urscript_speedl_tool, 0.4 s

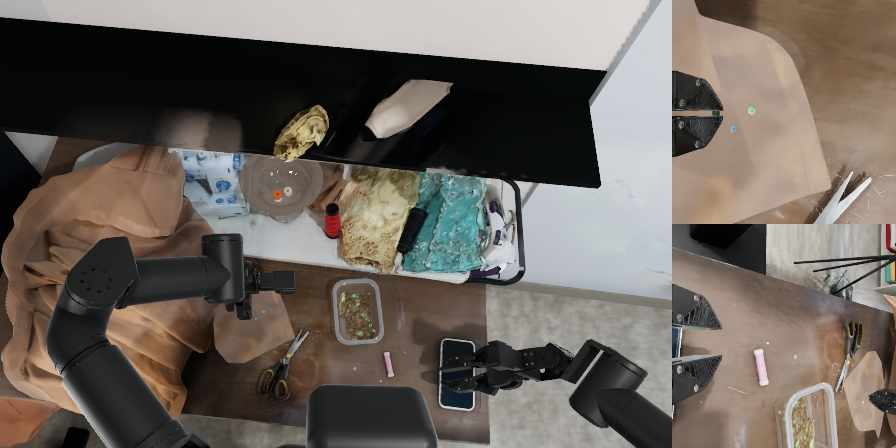R 267 1184 257, -71 71 2, 3 0 100, 24. L -187 1263 417, 0 100 -1, 8 -1 -100, 6. Camera 1281, 2 89 46, 100 -2 0

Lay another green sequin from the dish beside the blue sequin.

speedl(in_tool([0.000, 0.000, 0.000, 0.00, 0.00, 0.00]), a=5) # right
rq_move(197) # right
speedl(in_tool([-0.001, 0.000, -0.001, 0.00, 0.00, 0.00]), a=5) # left
rq_move(213) # left
